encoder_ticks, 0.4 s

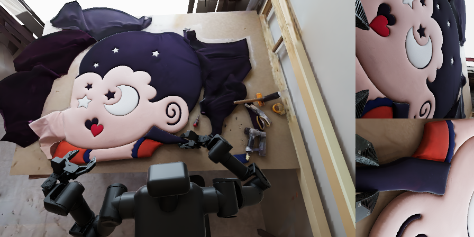R joints -3 -46 23 -138 -18 57 37, 345 -62 23, 25 68 -69, 94 -35 -1, 41. L joints 23 25 71 -153 -5 74 -95, 270 436 233, 75 -31 -59, -39 -92 -1, 95. Camera 62 -49 1214, 35 -1 -94, -7 -100 -2
2015,1530,2313,477,1849,2692,2468,41,2314,2329,2852,311,1993,2892,965,95

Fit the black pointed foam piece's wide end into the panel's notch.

2013,1531,2323,487,1855,2685,2465,0,2314,2329,2852,311,1993,2892,965,95
